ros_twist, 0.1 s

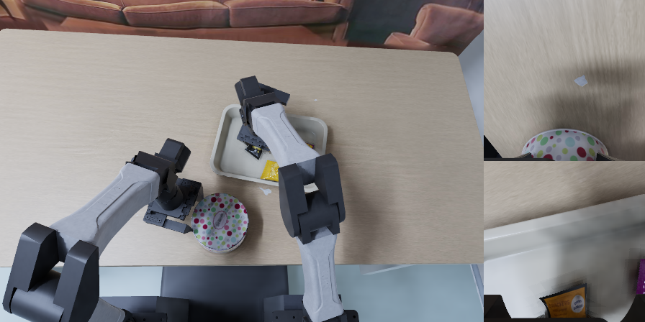R 462 -95 17, 31 -14 -94, -42 -91 0, 43. L 254 60 47, -5 -9 -99, 95 -30 -2, 73. Camera 51 -35 838, 41 -2 -91, -1 -100 2

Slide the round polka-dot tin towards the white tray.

right_twist: {linear: {x: 0.053, y: 0.024, z: 0.163}, angular: {x: 0.03, y: -0.13, z: -0.05}}
right_gripper: {position: 0.021}
left_twist: {linear: {x: 0.046, y: 0.048, z: 0.082}, angular: {x: -0.03, y: -0.12, z: 0.00}}
left_gripper: {position: 0.073}
